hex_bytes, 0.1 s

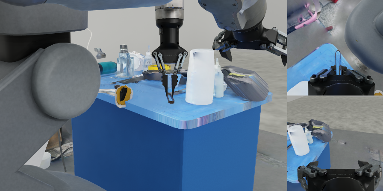R 231 130 699, 40 58 71, 87 0 -49, 103. L 68 246 880, 1 98 -22, -100 0 -3, 13. Camera 295, 0 27 96, 100 0 0

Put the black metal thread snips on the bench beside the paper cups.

8008008008008008000007F97C883E800800800FFF
